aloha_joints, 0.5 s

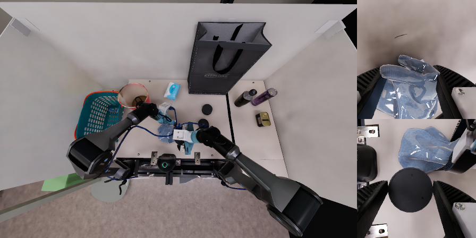R joints 40 77 -46 27 46 -59, 168 -35 91, 3 46 -89, 99 -10 -2, 74. L joints -31 104 -67 -23 52 8, 273 38 32, -5 -34 -94, -41 -85 33, 73. Camera 110 -25 690, 28 0 -96, 1 -100 0
[-0.535, 1.813, -1.161, -0.406, 0.903, 0.134, 0.77, 0.701, 1.350, -0.796, 0.468, 0.802, -1.022, 0.78]

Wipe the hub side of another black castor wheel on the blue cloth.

[-0.516, 1.798, -1.151, -0.412, 0.876, 0.071, 0.48, 0.822, 1.391, -0.826, 0.360, 0.718, -0.741, 0.58]
